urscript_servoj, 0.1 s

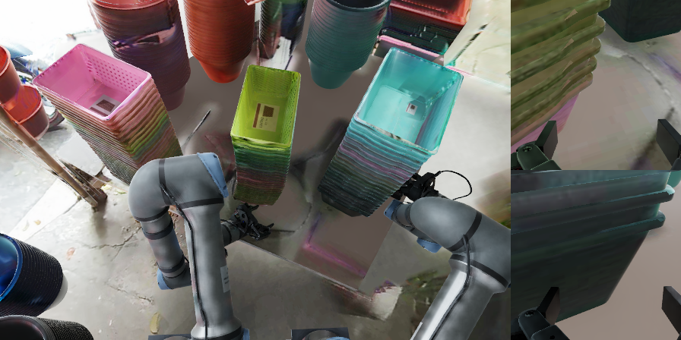R joints -130 -165 -80 9 151 -53, 626 -591 70, 77 49 -41, 54 -84 -1, 88. L joints -82 -161 -132 59 41 45, 471 -73 66, 48 -70 -53, -82 -57 1, 87. Camera 71 0 1188, 47 -3 -88, -4 -100 2
servoj([-2.2628, -2.8809, -1.3983, 0.1625, 2.6296, -0.9168]) # right
rq_move(0) # right
servoj([-1.4331, -2.8075, -2.3043, 1.0318, 0.7077, 0.7790]) # left
rq_move(2) # left

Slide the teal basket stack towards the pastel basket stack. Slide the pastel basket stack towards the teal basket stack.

servoj([-2.2570, -2.8772, -1.3895, 0.1477, 2.6479, -0.9356]) # right
servoj([-1.4372, -2.7954, -2.2984, 1.0335, 0.7129, 0.7656]) # left
rq_move(1) # left
